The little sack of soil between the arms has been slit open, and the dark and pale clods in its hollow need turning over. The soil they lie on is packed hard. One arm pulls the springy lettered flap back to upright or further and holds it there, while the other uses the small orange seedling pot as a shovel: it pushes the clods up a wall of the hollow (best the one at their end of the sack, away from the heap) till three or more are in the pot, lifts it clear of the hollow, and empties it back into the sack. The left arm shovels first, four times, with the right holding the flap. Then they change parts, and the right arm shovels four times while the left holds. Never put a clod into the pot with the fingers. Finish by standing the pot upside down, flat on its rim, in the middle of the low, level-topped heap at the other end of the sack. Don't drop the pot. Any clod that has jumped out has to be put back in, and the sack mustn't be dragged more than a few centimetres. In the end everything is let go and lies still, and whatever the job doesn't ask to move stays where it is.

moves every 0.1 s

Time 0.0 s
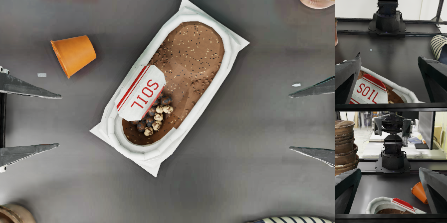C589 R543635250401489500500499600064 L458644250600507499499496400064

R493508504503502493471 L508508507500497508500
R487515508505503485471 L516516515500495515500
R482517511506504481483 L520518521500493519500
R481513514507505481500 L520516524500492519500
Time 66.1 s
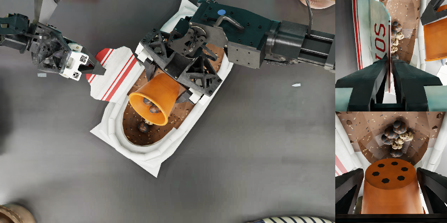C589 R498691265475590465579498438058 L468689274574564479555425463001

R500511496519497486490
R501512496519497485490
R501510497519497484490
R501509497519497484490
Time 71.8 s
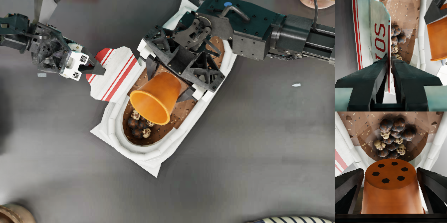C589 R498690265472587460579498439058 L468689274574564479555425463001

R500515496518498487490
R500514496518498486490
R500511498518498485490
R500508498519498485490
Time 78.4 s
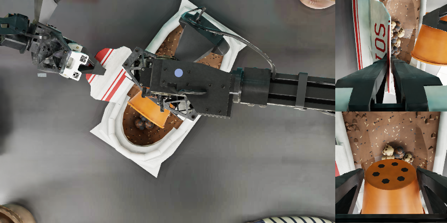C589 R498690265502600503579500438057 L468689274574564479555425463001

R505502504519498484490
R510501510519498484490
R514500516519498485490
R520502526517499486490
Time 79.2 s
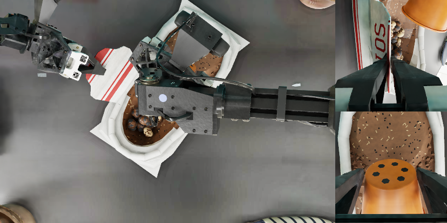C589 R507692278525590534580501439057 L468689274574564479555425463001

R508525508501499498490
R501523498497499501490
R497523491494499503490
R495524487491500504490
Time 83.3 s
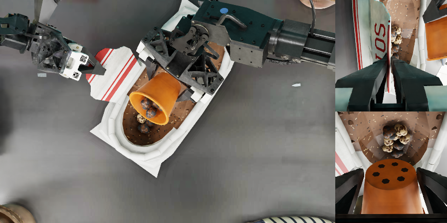C589 R498690265475590465579499439057 L468689274574564479555425463001

R500513496518498485490
R500512497518498485490
R500508497519498485490
R500507497519498485490
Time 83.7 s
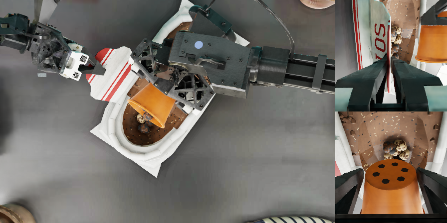C589 R498691264490599486579499438057 L468689274574564479555425463001

R502505499519498484490
R502504501519498484490
R504502504519498484490
R506502505519498484490
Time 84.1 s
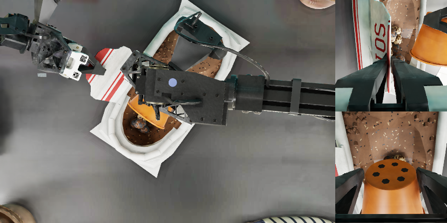C589 R499690265507599508579500439057 L468689274574564479555425463001

R510500512519498484490
R514499518519499484490
R520500526517499486490
R524502531515499488490
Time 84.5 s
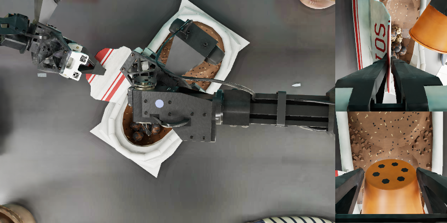C589 R503688271521594528580501440057 L468689274574564479555425463001

R518505522510499492490
R517512520506500494490
R518517521505500495490
R513521517503500497490
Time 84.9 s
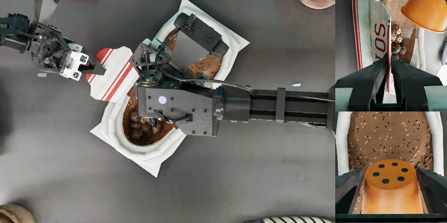C589 R508693277526590535580500440057 L468689274574564479555425463001

R508523511501500499490
R501522499497500502490
R498522492494499503490
R496522488491499505490
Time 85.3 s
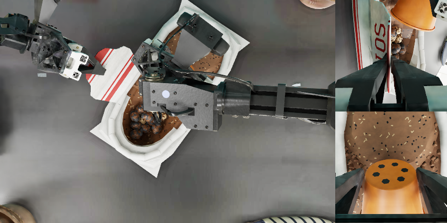C589 R506698276521593530580501440057 L468689274574564479555425463001

R495521488490500505490
R494519487489500506490
R494518488489499506490
R494517486489499506490
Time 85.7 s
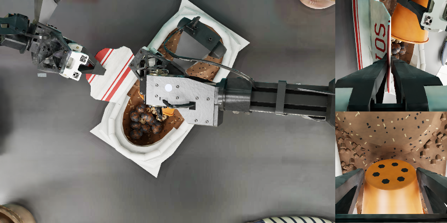C589 R502704271512598516579501439057 L468689274574564479555425463001

R494515486489499506490
R494514485489499507490
R493512485488499507490
R493510485488499507490
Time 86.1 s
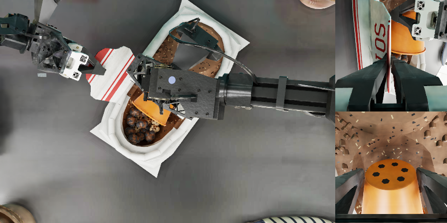C589 R498707265502600502580499440057 L468689274574564479555425463001

R493509485489499507490
R493509485489500508490
R493507484489499508490
R494505485488499508490
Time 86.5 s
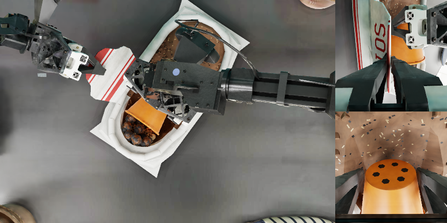C589 R495710260492599488580499440057 L468689274574564479555425463001

R495503487488499508490
R496501490488500508490
R498500492488500508490
R500499494488500508490
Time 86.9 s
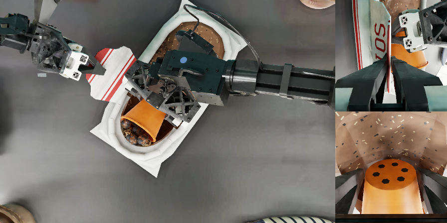C589 R492710256483595473581498441057 L468689274574564479555425463001

R500497496488501509490
R501496498488501509490
R503495499488501508490
R507491505489501507490
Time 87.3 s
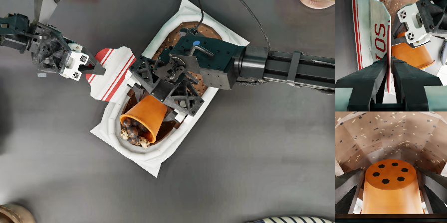C589 R492708256473587460581498441057 L468689274574564479555425463001

R510487509490501507490
R515477515492500505490
R519471520494500503490
R517460517497500502490
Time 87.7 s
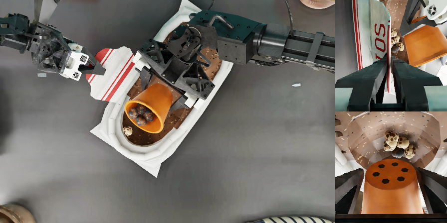C589 R495699262467582453581498441057 L468689274574564479555425463001

R514453512
R509468504
R504484501
R502497500
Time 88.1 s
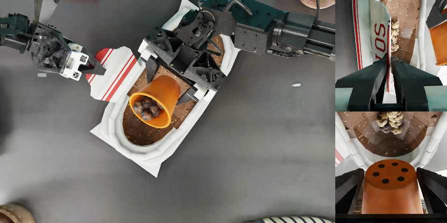C589 R498689263467581452581498441057 L468689274574564479555425463001

hold
hold
hold
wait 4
R499507500506500495490
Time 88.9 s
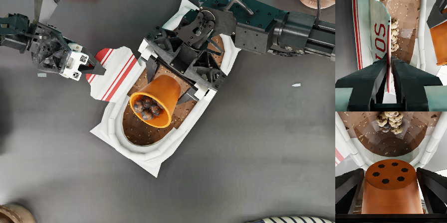C589 R498689264467582453580498441057 L468689274574564479555425463001

R498513498511499491490
R496513495515498489490
R497514492516497487490
R497513493517497487490
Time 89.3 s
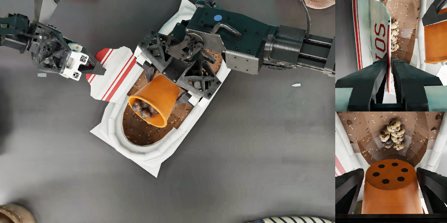C589 R498691264478592468580499439057 L468689274574564479555425463001

R498511495517497487490
R498509496517497486490
R499507496517498486490
R499506497518498486490
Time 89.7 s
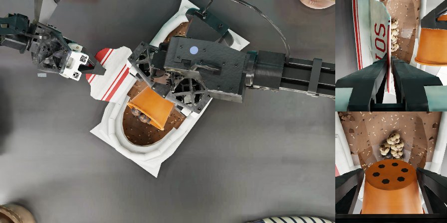C589 R498691264492599488579499439057 L468689274574564479555425463001

R499504498518498486490
R501503500518498486490
R503502502518498486490
R504501504518498486490
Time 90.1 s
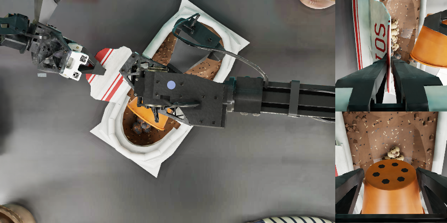C589 R498690265507599509580500439057 L468689274574564479555425463001

R504500505518498486490
R505496507518498486490
R507493509518499486490
R507494509519494489490
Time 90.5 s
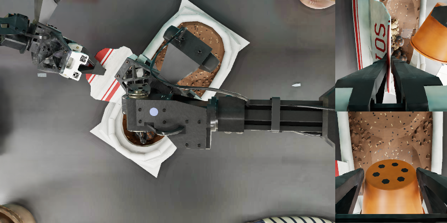C589 R501687268520594529580501440057 L468689274574564479555425463001

R506496509520489492490
R505497509520486495490
R508498509520484495490
R509494511520484496490
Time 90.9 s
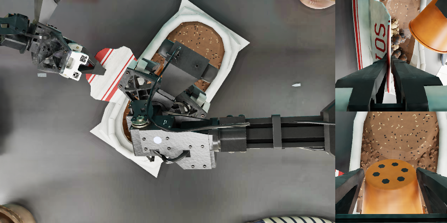C589 R503686272519583552588509453057 L468689274574564479555425463001

R509492513520484496490
R509493513520484496490 L502498498501500502499
R510494514520483495490 L505495495503500504499
R510495514520483496490 L510493492505501506499
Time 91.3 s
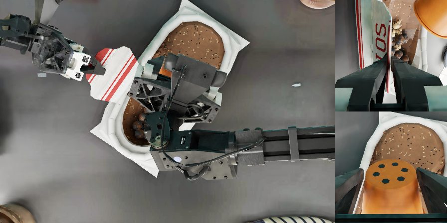C589 R506684277511569571595514471057 L468689274571567481559428463001

R510496514521484496490 L513490490507502506499
R509497514521484496490 L515490488508502507499
R509497513521484496490 L517490488508502507499
R509498513520483496490 L517492487508503507499
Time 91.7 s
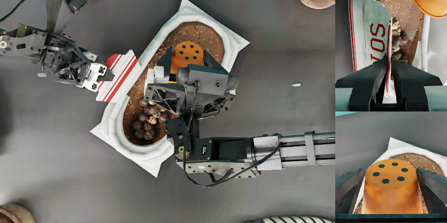C589 R509683283500551586598516491057 L473686270565575486565436459001

R508499513520483496490 L517494488508503508499
R508501511521483495490 L517496488509503508499
R507502510521483495490 L517498489509503508499
R506503508521483495490 L516500489509503508499
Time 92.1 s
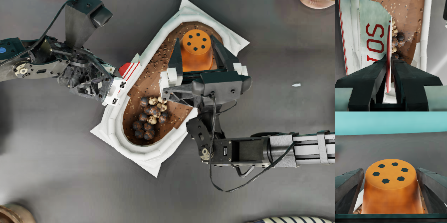C589 R512683288485530594598513511057 L479685266556582491571446454001

R506504508521483495490 L515501490508502508499
R505506507521483495490 L514502491508502508499
R504508506520484494490 L513503491507502508499
R503509504514489494490 L508501495505502505528
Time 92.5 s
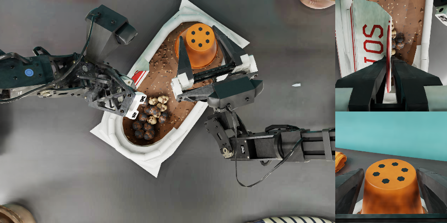C589 R514683291469510594595508531057 L483686263548588497575457450005

R503509502508495495490 L503500499503502502528
R502508500504498495490 L502498501502501500519
R502508499503498496490 L503495501
R502509499503498496490 L503495500
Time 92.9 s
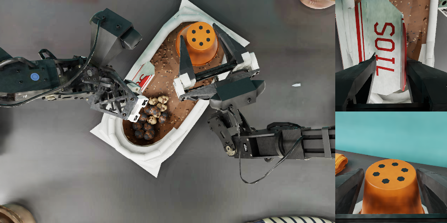C589 R514683291467507594594506533057 L483687263546589498575460448028

R502509499503499496490 L503495500
R501506499502499497490 L503495501
R501504499 L501491500
R501502500 L499486500
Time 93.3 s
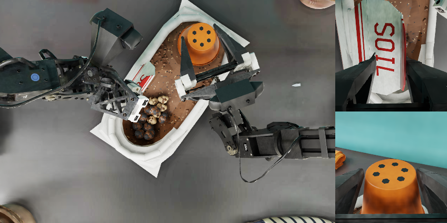C589 R514684291466506594594503534057 L483687263546589498575460448028

L494474500
L490462501
L489458502
L489459502
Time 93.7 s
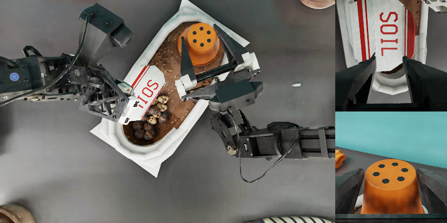C589 R514685291466506594594502534057 L480677262546589497575460447028

L480467502
L473474501
L470481501
L478491501
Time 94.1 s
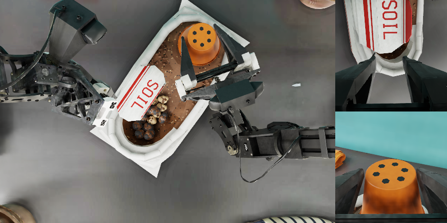C589 R514685291466506594594502534057 L473667261547588498574459447028

L481494502
L482496501
L482496502
L484497501
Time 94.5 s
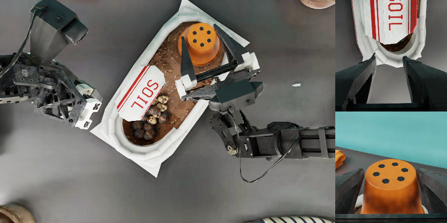C589 R514685291466506594594502534057 L467665261548588498574459447028

L486498502
L488499502
L489499502
L489500501
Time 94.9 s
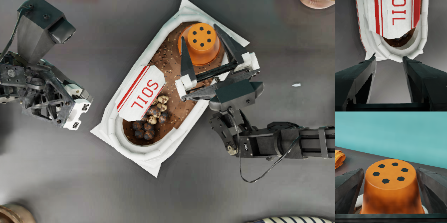C589 R514685291466506594594502534057 L464663261548588498574459447028

L490499501
L492500502
L495502502
L496503503
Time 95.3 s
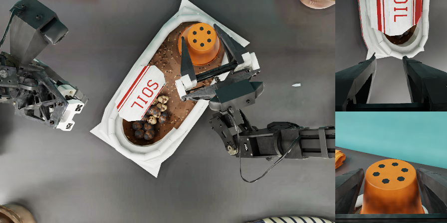C589 R514685291466506594594502534057 L462663260548588498574459447028

L497503502
L497503502
L497503502
L499502502
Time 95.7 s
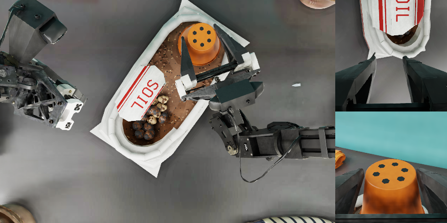C589 R514685291466506594594502534057 L462663261547588498574459447028

hold
hold
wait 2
R499504499
R498507498
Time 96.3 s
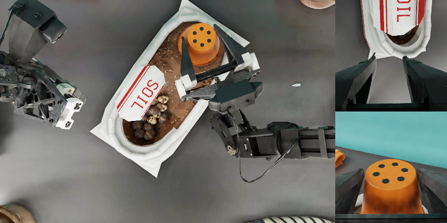C589 R514685291466506594594501534057 L462663261547588498575459448028

R497508497
R496508497
R496504498
R496503498
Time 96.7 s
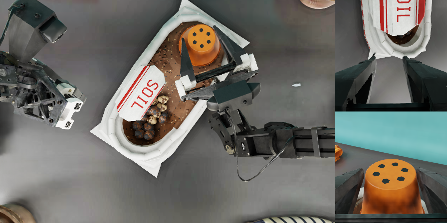C589 R514688291466506594594500534057 L462663261547588498575459448028

R496505498
R496503497
R496500497
R496499497499500502514
